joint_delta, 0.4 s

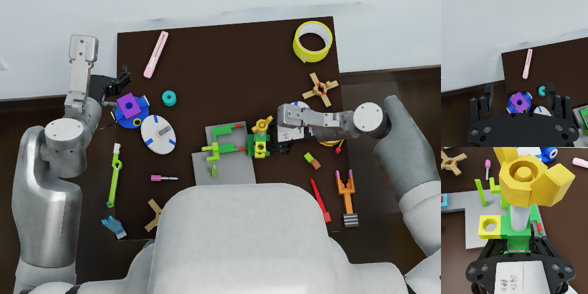R joints 15 32 -34 -69 6 -11 61, 376 -79 121, 6 85 -52, 100 -4 6, 24. L joints 7 21 3 -125 -28 61 10, 463 238 305, 80 -8 -59, -12 -99 -2, 70. Camera 10 23 1291, 28 -1 -96, -3 -100 0

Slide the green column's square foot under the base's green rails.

R587460450590510443540486
